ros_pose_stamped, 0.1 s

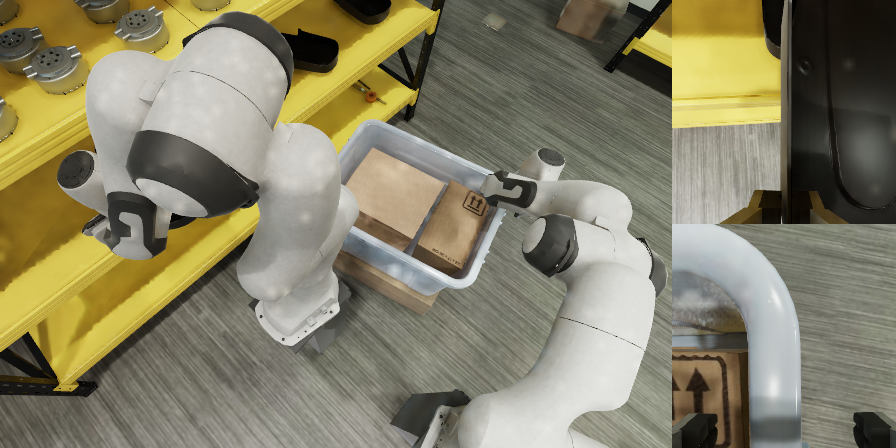R 644 11 289, -2 1 -100, 19 -98 -2, 78. L -163 618 572, 9 14 -99, 99 -12 8, 4. Camera -146 26 1377, 31 29 -91, 68 -73 0
right_pose: {position: {x: 0.6439, y: 0.0109, z: 0.2891}, orientation: {x: -0.995, y: -0.097, z: 0.010, w: 0.008}}
right_gripper: {position: 0.0778}
left_pose: {position: {x: -0.1630, y: 0.6178, z: 0.5721}, orientation: {x: -0.743, y: -0.664, z: -0.081, w: 0.020}}
left_gripper: {position: 0.0044}

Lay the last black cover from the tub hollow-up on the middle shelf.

right_pose: {position: {x: 0.6521, y: 0.0118, z: 0.2878}, orientation: {x: -0.994, y: -0.105, z: 0.000, w: -0.003}}
left_pose: {position: {x: -0.2661, y: 0.6355, z: 0.5574}, orientation: {x: -0.719, y: -0.690, z: -0.053, w: 0.068}}
left_gripper: {position: 0.0000}
